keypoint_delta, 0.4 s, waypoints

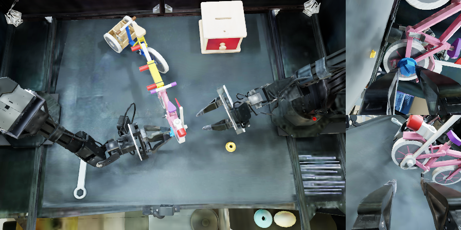R 86 806 237, -89 34 -30, -43 -43 79, 39. L -22 812 198, 92 4 38, -11 -92 36, 24. Camera 914, -1 95 30, 100 1 0

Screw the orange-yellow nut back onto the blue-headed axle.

R525489483531560525508525489 L500500500502522491497478509
